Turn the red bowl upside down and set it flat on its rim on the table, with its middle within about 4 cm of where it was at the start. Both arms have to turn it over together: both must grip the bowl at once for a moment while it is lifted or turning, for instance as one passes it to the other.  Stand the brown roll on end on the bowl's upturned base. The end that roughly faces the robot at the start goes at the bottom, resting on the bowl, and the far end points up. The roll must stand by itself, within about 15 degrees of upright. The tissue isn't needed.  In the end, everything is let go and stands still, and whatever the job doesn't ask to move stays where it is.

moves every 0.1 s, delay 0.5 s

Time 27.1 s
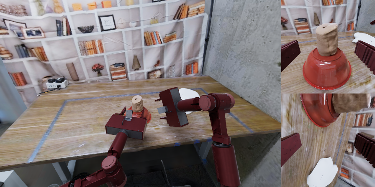C531 R527606390465562571473421555085e576630283 L495605388522505597597499478089e400634278 E500531

hold
hold
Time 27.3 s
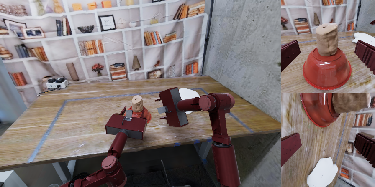C531 R527606390465562571473421555085e576630283 L495605388522505597597499478089e400634278 E500531

hold
hold
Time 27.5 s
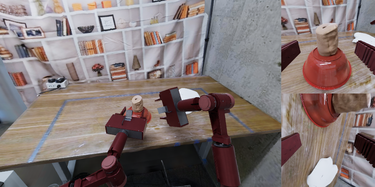C531 R527606390465562571473421555085e576630283 L495605388522505597597499478089e400634278 E500531

done
